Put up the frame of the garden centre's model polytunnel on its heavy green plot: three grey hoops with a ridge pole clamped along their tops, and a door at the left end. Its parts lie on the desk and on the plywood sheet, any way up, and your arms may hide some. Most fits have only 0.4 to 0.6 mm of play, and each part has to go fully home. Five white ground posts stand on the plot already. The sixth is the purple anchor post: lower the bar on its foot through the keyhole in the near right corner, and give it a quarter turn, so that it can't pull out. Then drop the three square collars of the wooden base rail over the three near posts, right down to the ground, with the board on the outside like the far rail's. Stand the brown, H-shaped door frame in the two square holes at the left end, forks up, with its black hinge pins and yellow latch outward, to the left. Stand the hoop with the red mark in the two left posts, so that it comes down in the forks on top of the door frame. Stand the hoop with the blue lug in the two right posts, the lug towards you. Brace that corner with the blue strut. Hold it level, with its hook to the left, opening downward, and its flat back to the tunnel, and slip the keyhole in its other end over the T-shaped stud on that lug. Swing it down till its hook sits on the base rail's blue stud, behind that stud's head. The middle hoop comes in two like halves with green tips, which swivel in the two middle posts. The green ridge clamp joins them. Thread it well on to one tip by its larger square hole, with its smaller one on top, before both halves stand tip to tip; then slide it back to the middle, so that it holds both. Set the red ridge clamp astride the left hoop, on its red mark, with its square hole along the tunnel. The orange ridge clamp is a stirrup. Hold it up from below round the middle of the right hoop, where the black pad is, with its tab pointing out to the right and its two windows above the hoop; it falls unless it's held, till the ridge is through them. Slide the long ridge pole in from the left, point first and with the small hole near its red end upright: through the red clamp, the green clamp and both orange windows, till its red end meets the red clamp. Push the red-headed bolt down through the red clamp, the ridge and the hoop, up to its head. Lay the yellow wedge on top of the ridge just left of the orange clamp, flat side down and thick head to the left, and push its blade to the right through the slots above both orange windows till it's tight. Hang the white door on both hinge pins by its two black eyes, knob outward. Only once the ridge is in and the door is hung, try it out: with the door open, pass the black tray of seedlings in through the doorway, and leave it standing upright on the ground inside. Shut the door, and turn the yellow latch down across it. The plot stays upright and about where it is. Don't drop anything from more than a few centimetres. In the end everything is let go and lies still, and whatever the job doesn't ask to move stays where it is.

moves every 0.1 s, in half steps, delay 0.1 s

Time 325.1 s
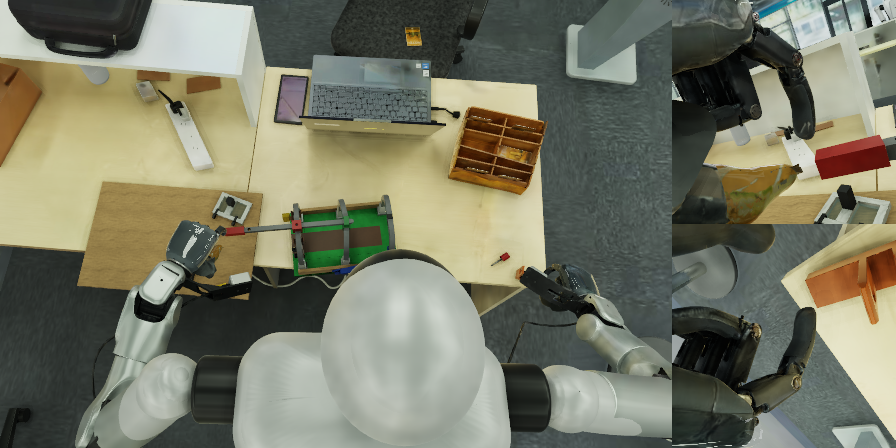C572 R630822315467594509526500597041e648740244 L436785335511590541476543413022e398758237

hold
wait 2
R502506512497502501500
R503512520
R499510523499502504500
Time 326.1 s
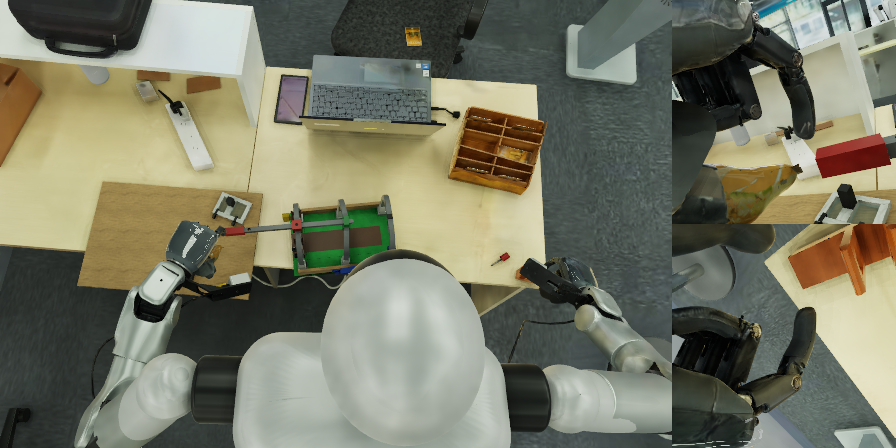C572 R631824320466594508528502596041e646744247 L436785335511591541476542413022e398758237

R496512509
R496512509
R496508505
R497504503
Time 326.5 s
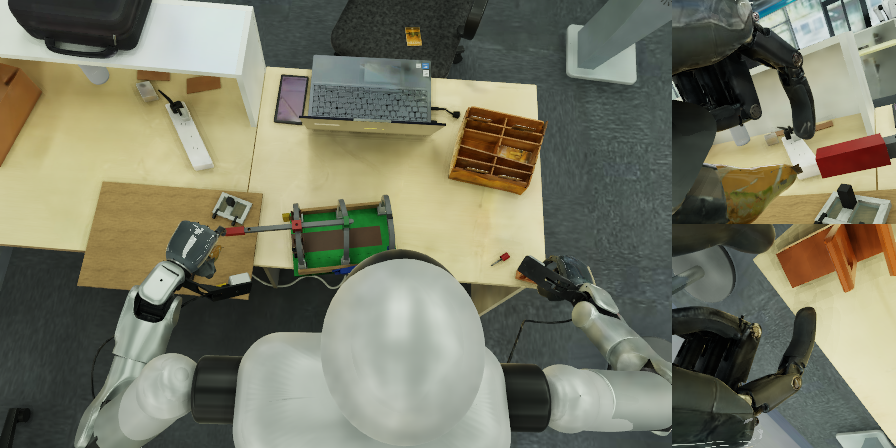C572 R631826321466594508528502596041e644746248 L436785335511591541476542413022e398758237

hold
hold
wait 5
R498504499499502502500
R496508499
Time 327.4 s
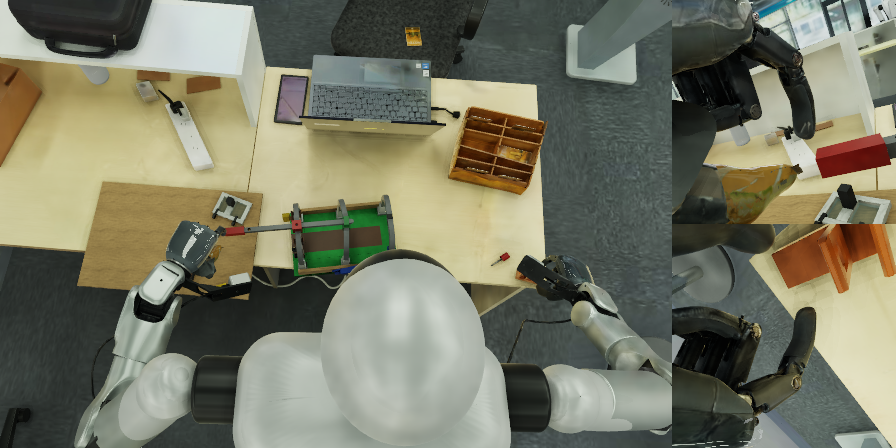C572 R630827321466594508528503596041e644746248 L436785335511591541476542413022e398758237

R494510500
R496510500
R497508501
R500504500
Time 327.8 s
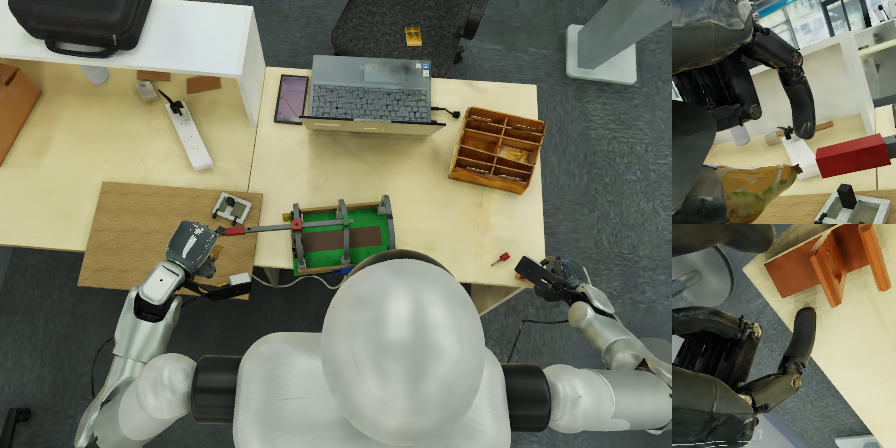C572 R629829321465593507529503596041e643748248 L436785335511591541476542413022e398758237

R500502500500500500495
R500504500500500500495
R499504502
R499504502
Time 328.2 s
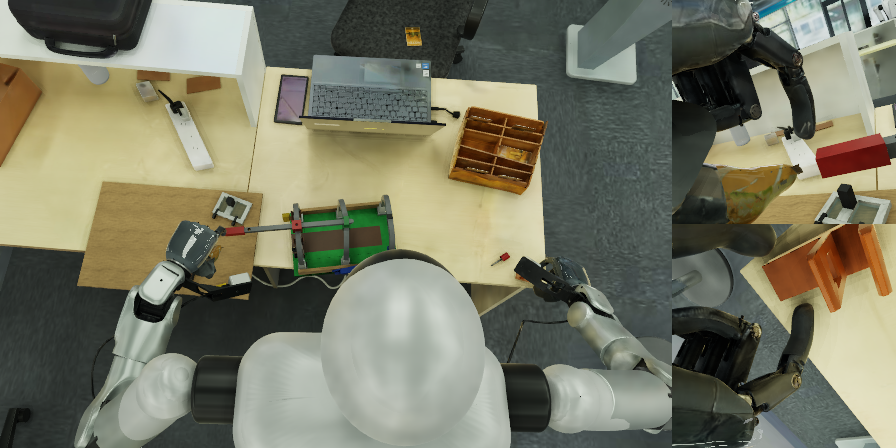C572 R629829321465593507529503596036e643748249 L436785335511591541476542413022e398758237

R500504500
R500500500
hold
hold
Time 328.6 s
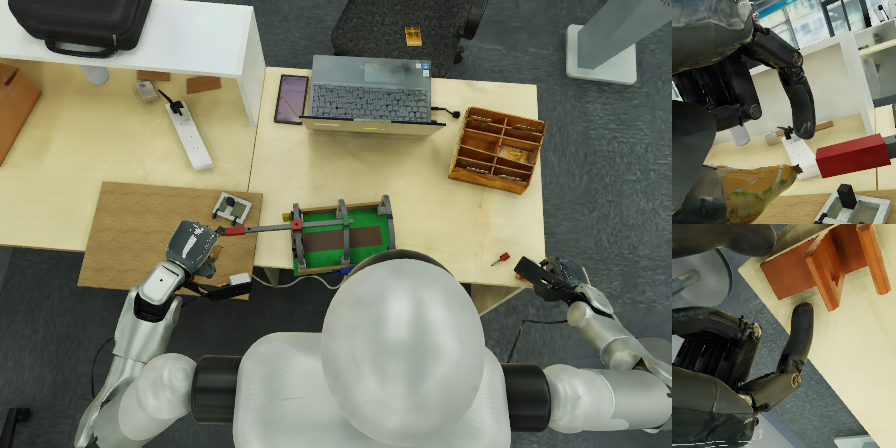C572 R629830321465593507528503596035e642749249 L436785335511591541476542413022e398758237

hold
R503502499500500500492
R503504499501500498492
R500502500501500498471
R500500500500500500475
R500500500500500500482
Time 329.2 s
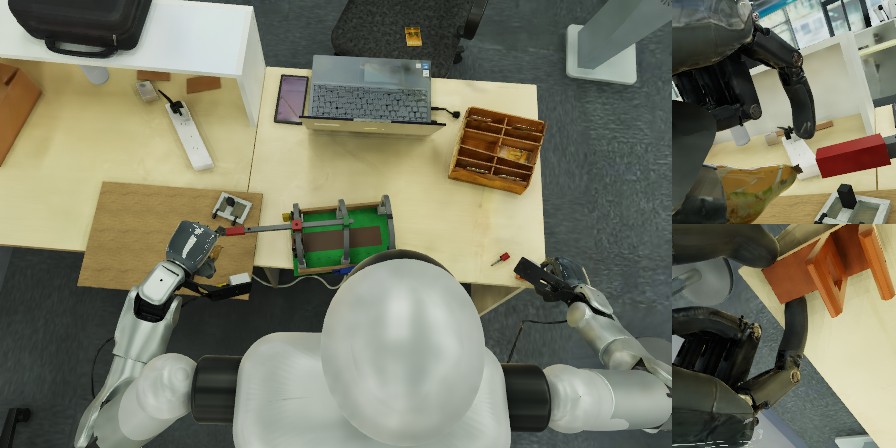C572 R629830321466594507528503596022e642749249 L436785335511591541476542413022e398758237

R500500500500500500482
R500500500500500500482
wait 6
R492476503 L526496506485506494533
R482452508 L551494512473512487533
R438454527500492500490 L564482523472514484518
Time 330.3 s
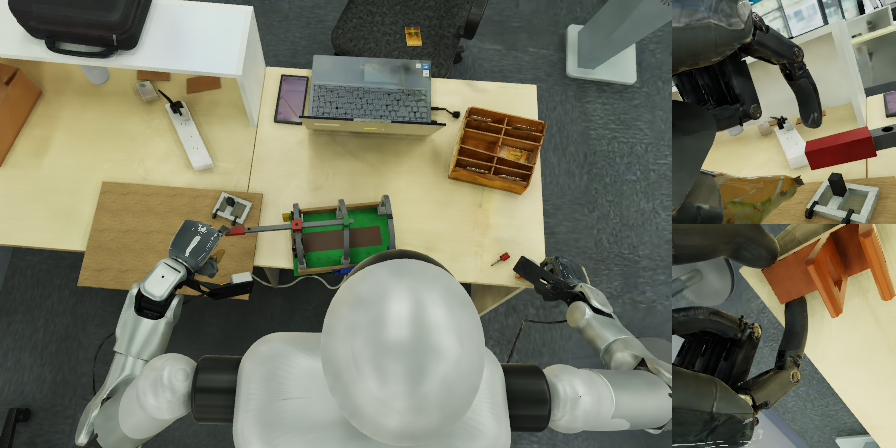C572 R628827322466594507529503596022e643748249 L439786335515593533475535410043e398759240

R397468543502484501490 L563480525472514484500
R371472554504482501490 L562480527472514484500
R373472555504484501490 L562482527472514484500
R372470557503484503490 L564480528472514483500
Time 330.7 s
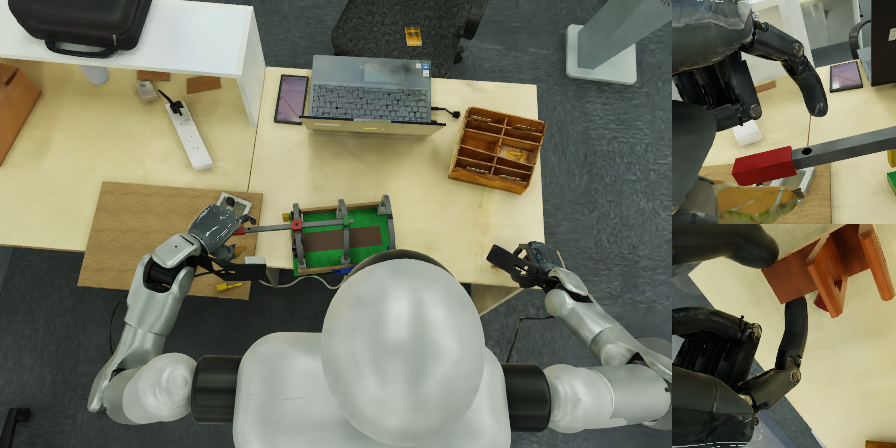C572 R609821329466594504520503598022e641750253 L452784338527596508468517407051e401762255

R372470557504484501490 L565480526471512482500
R372470557504484501490 L567480527471512482500
R373470555504484501490e432546553 L567482527471514482500
R373470555504484501490e422544555 L568482525470514484500
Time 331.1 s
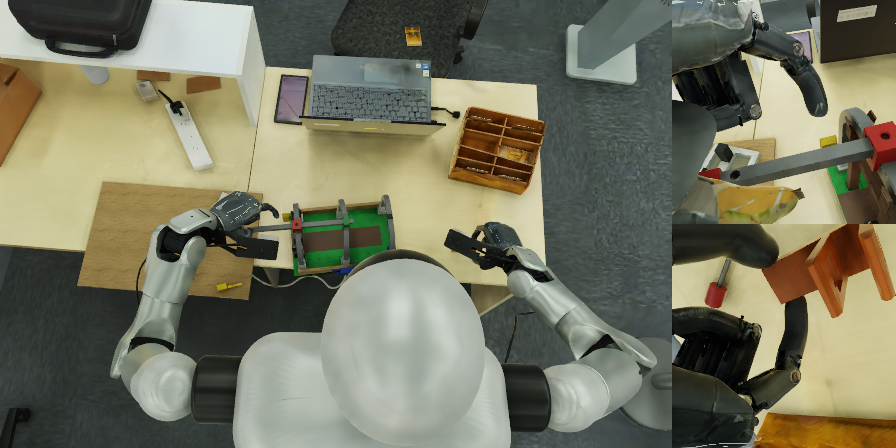C572 R584816340466594501508502600022e631758264 L464782342538591483460499408051e409764270

R373472555503486503490 L568480523470514484500
R379472555504486501490 L570480524471514482500
R381472550502486501490 L570482524471514482500e540478574
R417480530502492501490 L571482522471514482500e536472572
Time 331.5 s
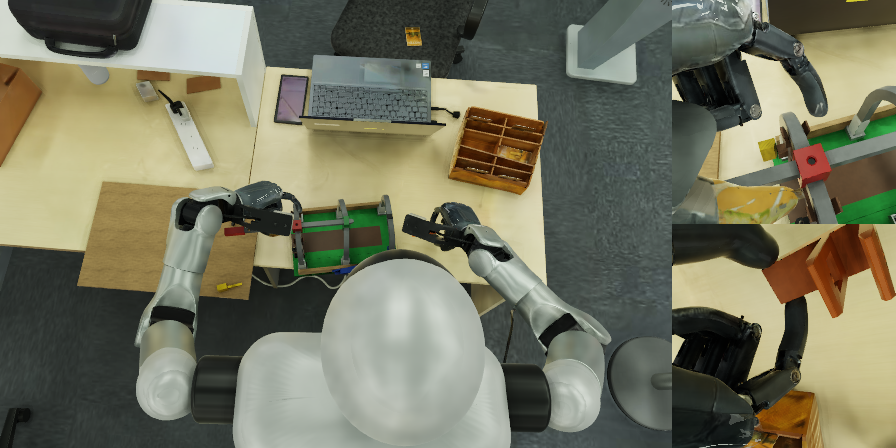C572 R559812350465594498498501600022e616764275 L477780345545579458450483415051e418763284

R450488512e454516508 L563484525469514486500
R470500501e462518492 L567482522469514486500
R465500495 L569480521470514484500
R469498496 L572480520469516481500e549444573
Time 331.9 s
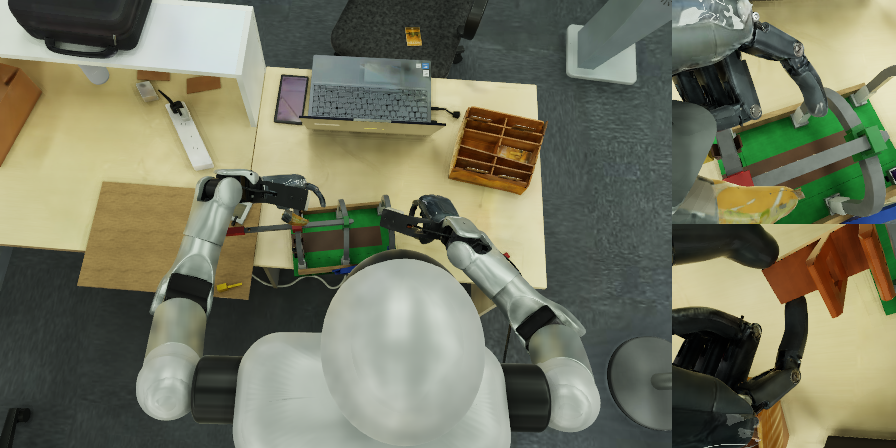C572 R548809352465594499495500600022e606767279 L489779349548562437440470425051e427757298

R471496497 L570480519468516483500e553430577
R481498499e474510494 L538484519484508492500
R494500500e483508493 L517486511
L506494502
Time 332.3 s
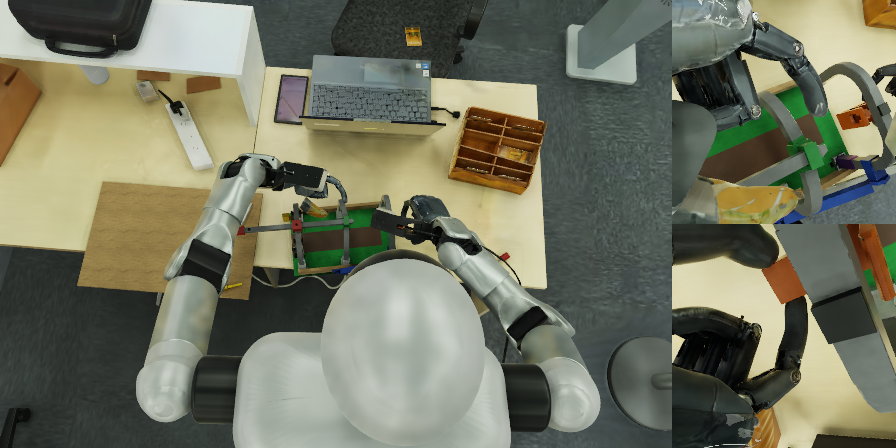C572 R543809352466594499495500600022e602768278 L499776352547545424432465436051e435748309

hold
hold
hold
hold
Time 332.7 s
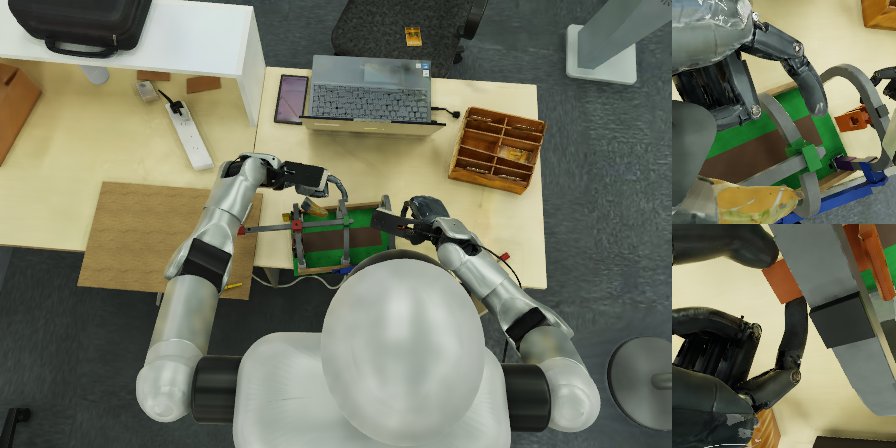C572 R543809352465594498495500600022e602769278 L500776352547546425432465436051e435748309

hold
R501500503
R504498506501498503490
R502498505
R503498503e495504496
Re493504495
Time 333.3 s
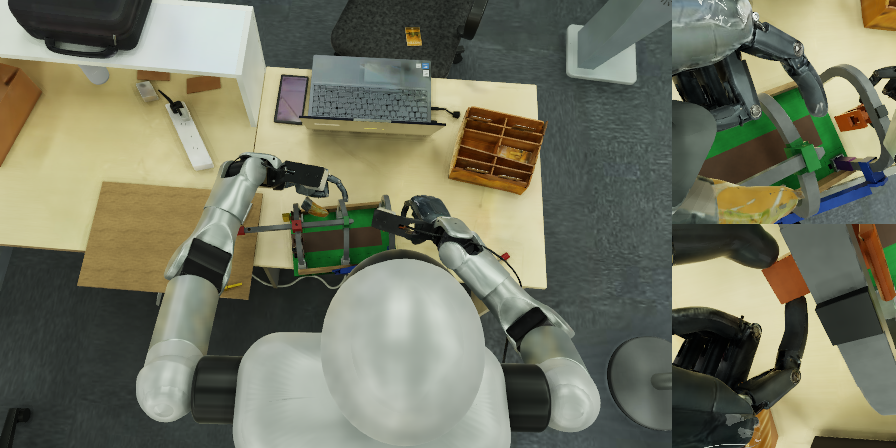C572 R544809352464593498494500600022e602769278 L500776352547546425432465436052e435748309

hold
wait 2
R497498501
R497496503
hold
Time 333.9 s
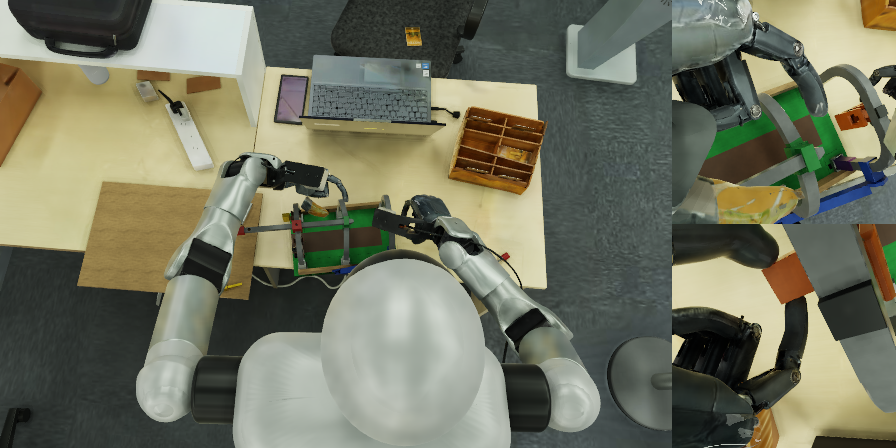C572 R544809352464593498494500600022e601769277 L500776352547546425432465436052e435748309

Re493504495
Re494504493
hold
hold
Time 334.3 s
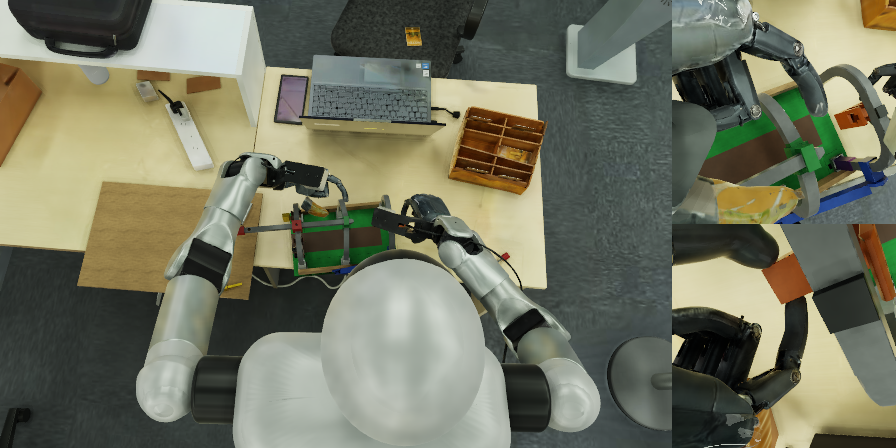C572 R543808353464593498494499600022e601769277 L500776352547546425432465436052e435748309

hold
R500498500
R500494500
R500492500
R500492500e484510487
R502492501e480512486
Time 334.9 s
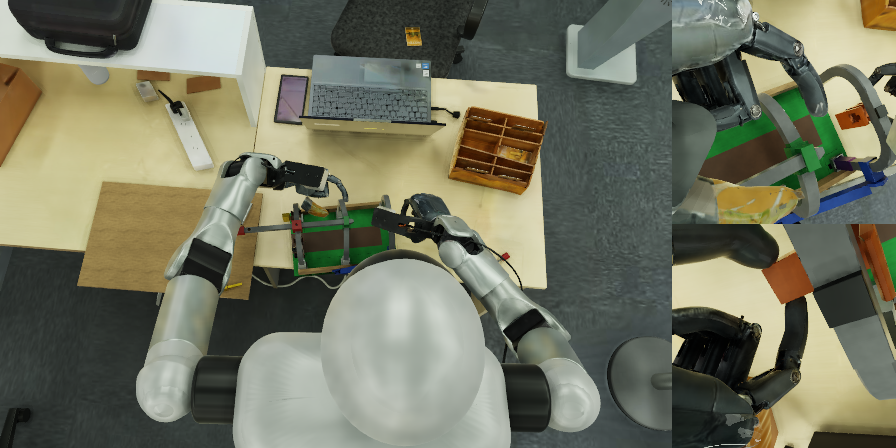C572 R544807353465594499494499600022e600769277 L500776352547546425432465436052e435748309

R496490499
R500488500
R500486500
R500488500e479510487
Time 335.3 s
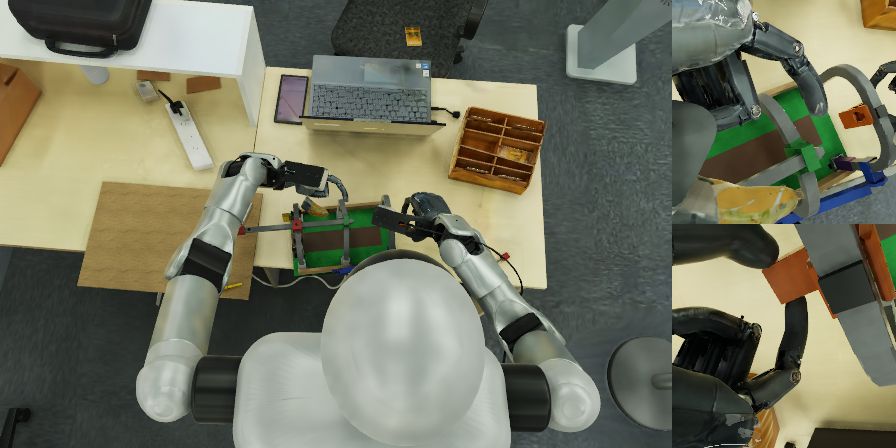C572 R543805353464593498494499600022e598771275 L500776352547546425432465436052e435748309

R502488501e472512484
R496486499
R498488499
R500488500
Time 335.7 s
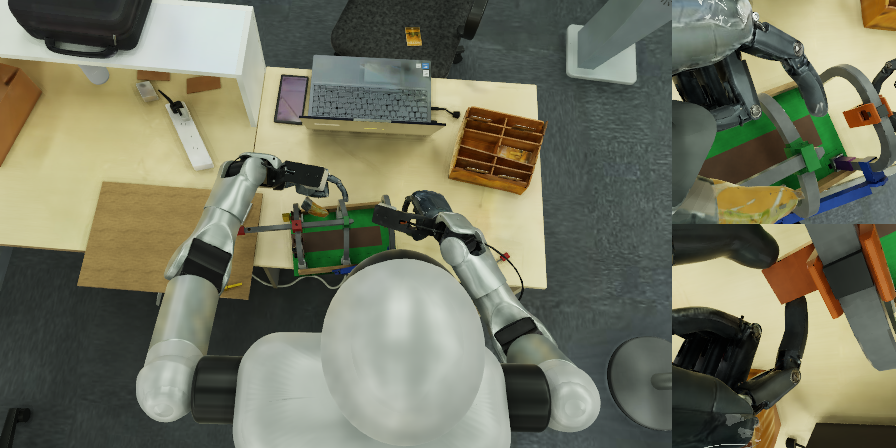C572 R543803353464593498494499600022e594772274 L500776352547546425432465436052e435748309

R500486500e472508489
R500486500e465510486
R496488499
R500488500
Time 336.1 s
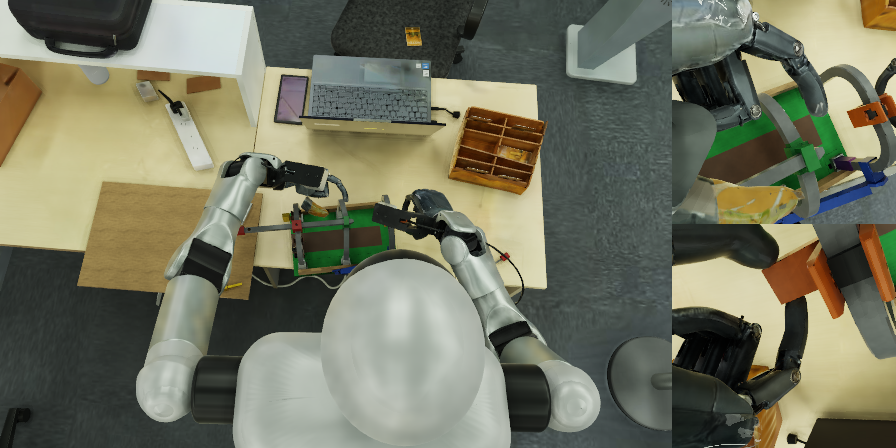C572 R543800352464593498494500600022e590773272 L500776352547546425432465436052e435748309

R500488500
R500490500e470504490
R502494501e470506490
R496498499
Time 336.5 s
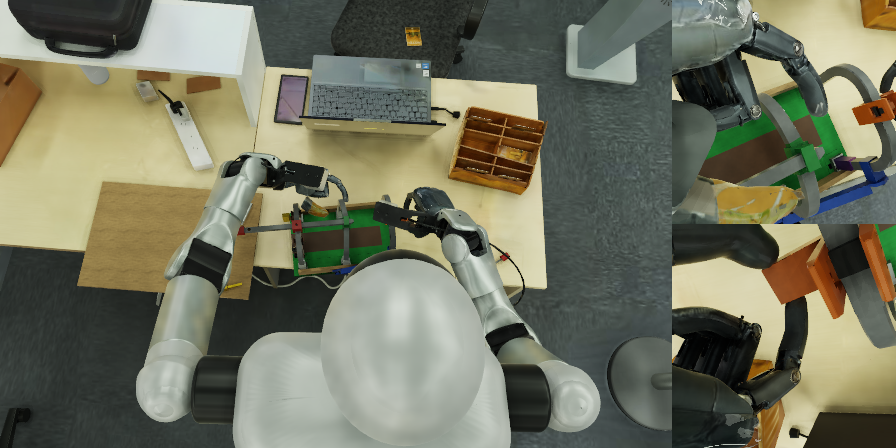C572 R544799353465594498494499600022e588773272 L500776352547546425432465436052e435748309

hold
hold
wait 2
R500498500
R501498498
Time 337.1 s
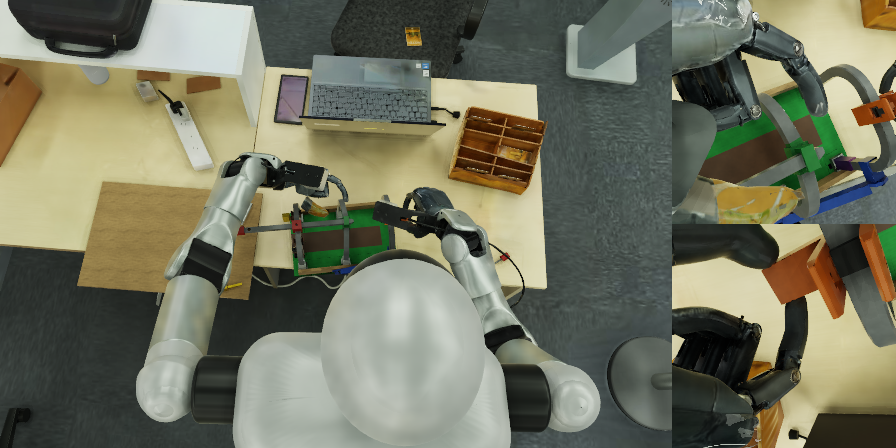C572 R543798353464593498494500600022e586774271 L500776352547546424432465436052e435748309

hold
Re487502495
Re489502496
hold
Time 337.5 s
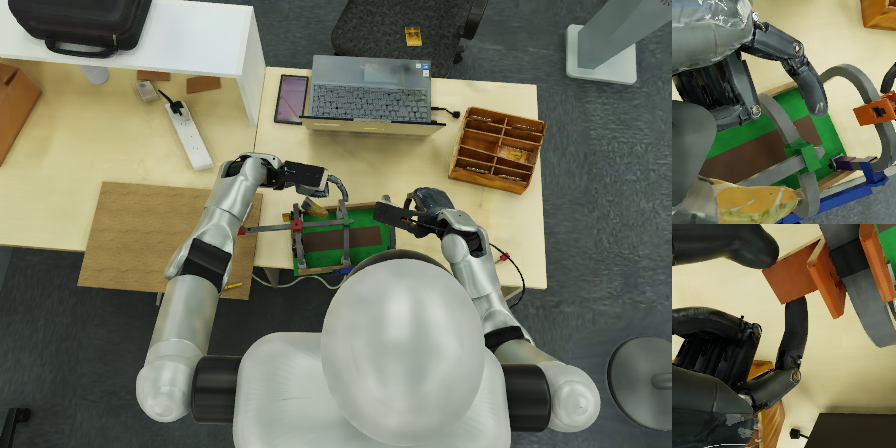C572 R544798352465594498494500600022e585774271 L500776352547546424432465436052e435748309

hold
hold
hold
L454496492511484504474
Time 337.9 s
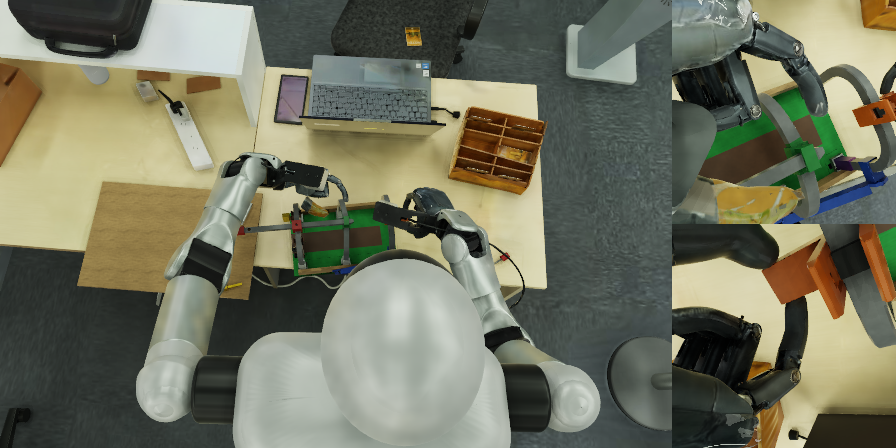C572 R544798352464593498494500600022e585774270 L500776352547546424432465436052e434749307

L407490485520468510474
L371508473519458512487
L373520467519458512500e393550384
L380524467519460512500e392524388
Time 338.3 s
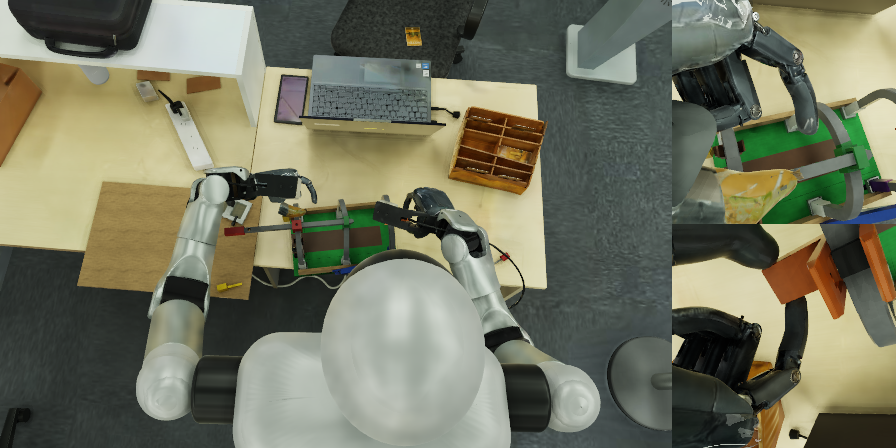C572 R544798352464593498494500600022e585774270 L483772350560557444449473418029e422759292

L373526469518460516500
L376532470518460516500
L381536468518462514500
L386542468516464513500
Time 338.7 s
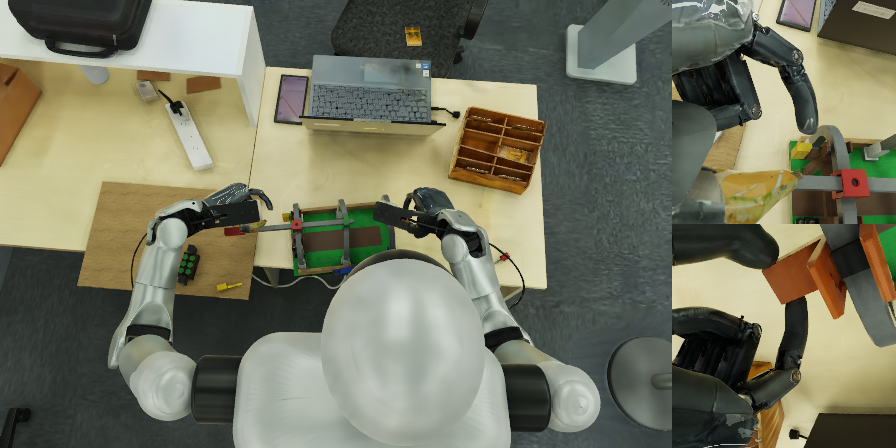C572 R544798352464593498494500600022e585774270 L460775346567569473477485404029e405762271

L388546467516464513500
L397546468515466510500
L403548468513468510500
L444532478506482507500
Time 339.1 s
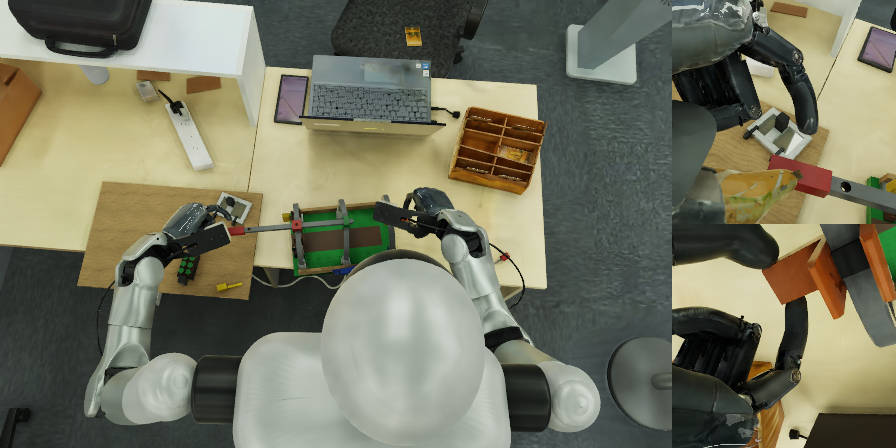C572 R544798352464593498494500600022e585774270 L438782342565576501504498400029e399761252

L484518487
L499504497
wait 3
L506512507
L510520513501502498500
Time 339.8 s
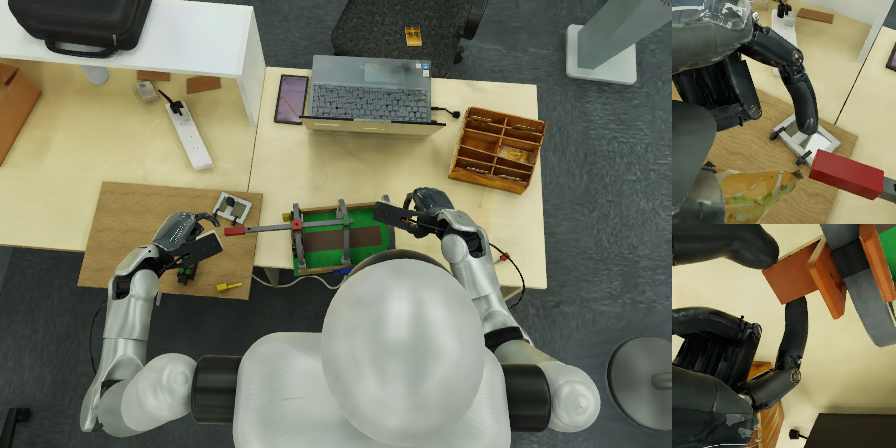C572 R544798352464593498494500600022e585774270 L433785340563577505509499400029e398760247

L513518516
L511514515
L507508509
L507506505
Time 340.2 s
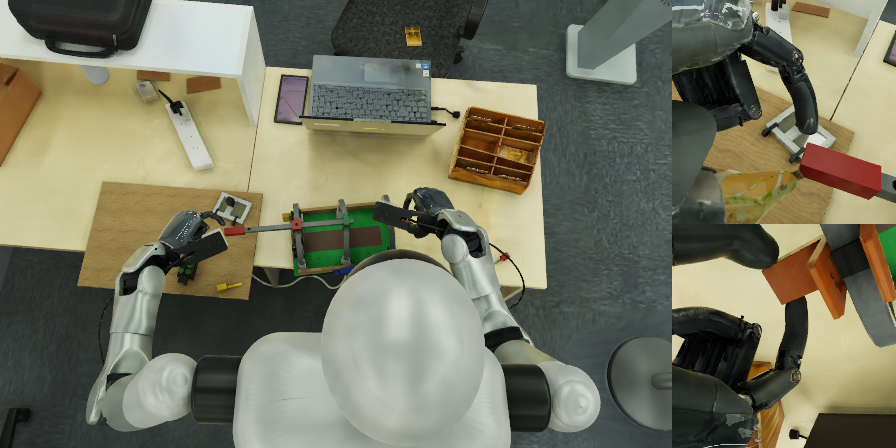C572 R544798352464593498494500600022e585774270 L435789342564577505508500400029e400761249

L507508503
L508508501
L506506502
L506506500
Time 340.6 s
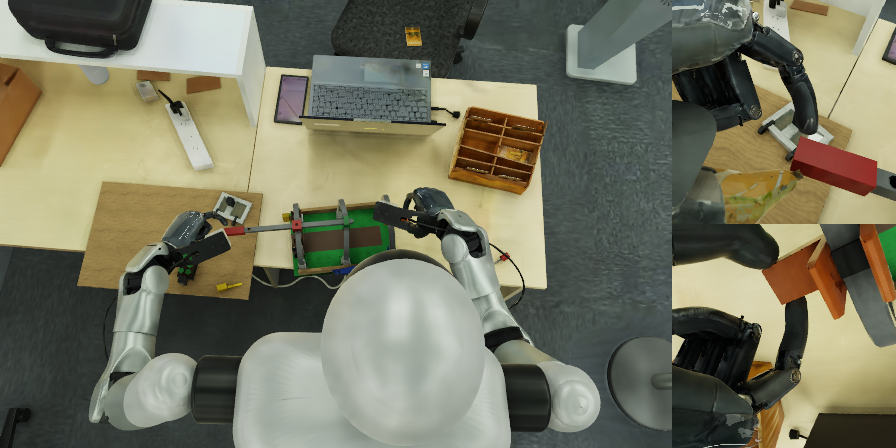C572 R544798352464593498494500600022e585774270 L436790342564577505508500400029e401762250

L508506501
L508506501
L504504501
hold
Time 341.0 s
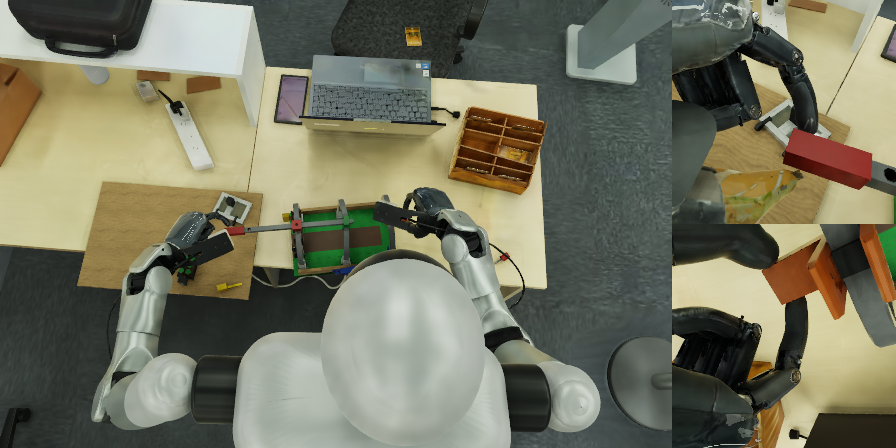C572 R544798352464593498494500600022e585774270 L438792342564577505508500400029e402763250

hold
hold
L502500501500502500490
L500500500500502500490
L499498502500500500495
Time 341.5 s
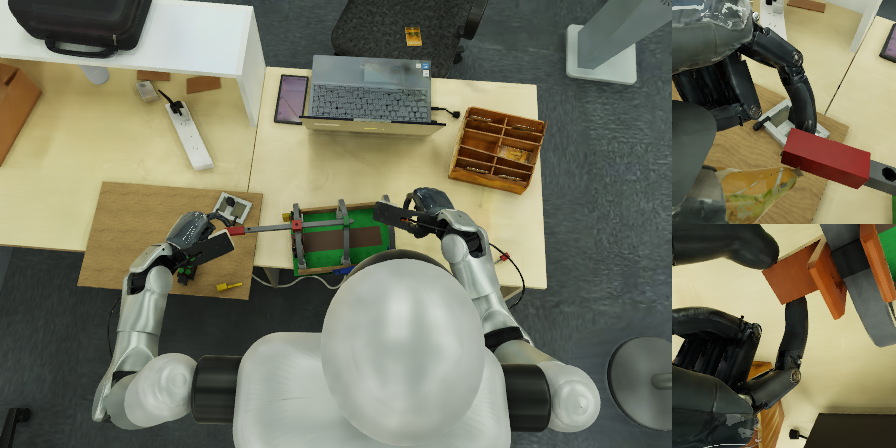C572 R544798352464593498494500600022e585774270 L438792342564577505507500400023e402763250

hold
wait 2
L500500500500500500495
L500500500500500500495
hold
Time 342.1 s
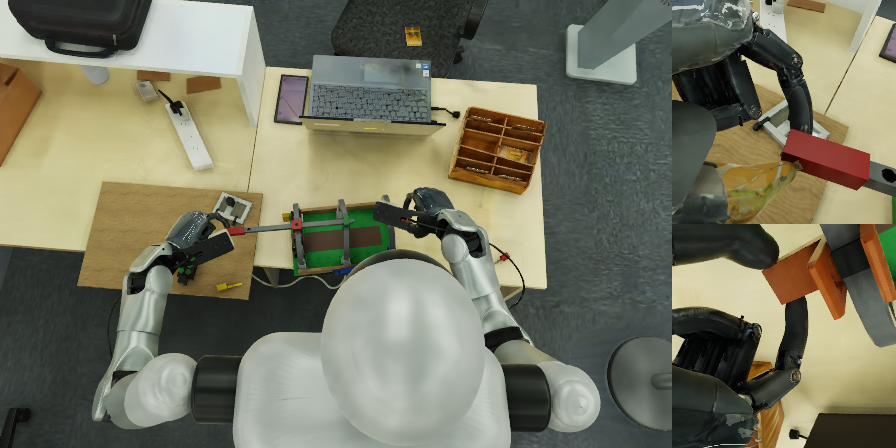C572 R544798352464593498494500600022e585774270 L438792342564577504507500400017e402763250

hold
hold
hold
L500500500500500500487
L500500500500500500487
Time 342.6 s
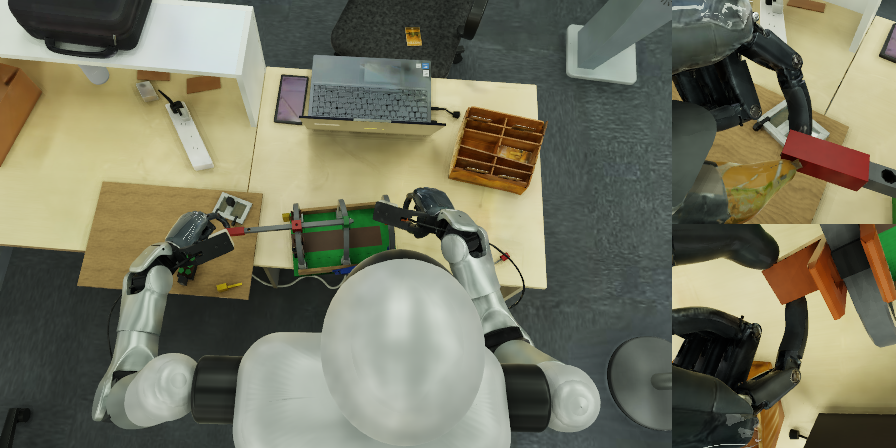C572 R544798352464593498494500600022e585774270 L438792342564577504507500400016e402763250

L500500500500500500488
L500500500500500500488
L500500500500500500488
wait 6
L504500500
L508500501
L513500501
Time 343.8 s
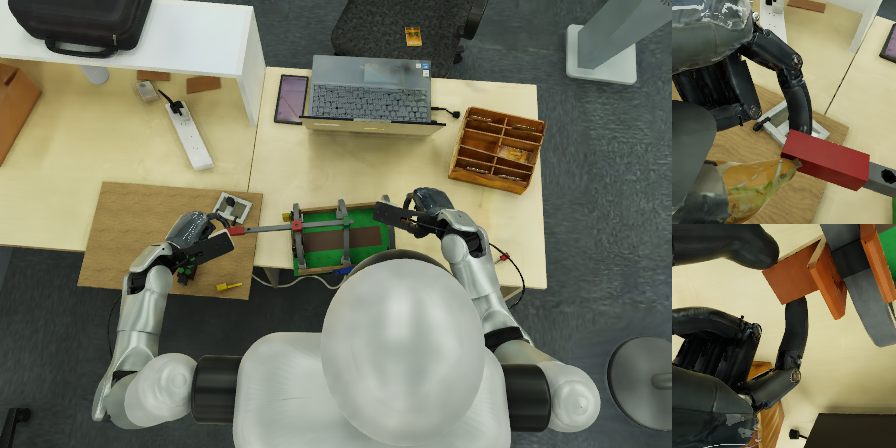C572 R544798352464593498494500600022e585774270 L438792343564577505507500400015e402763250

L514500501
L514500501
L514498501
L519498501
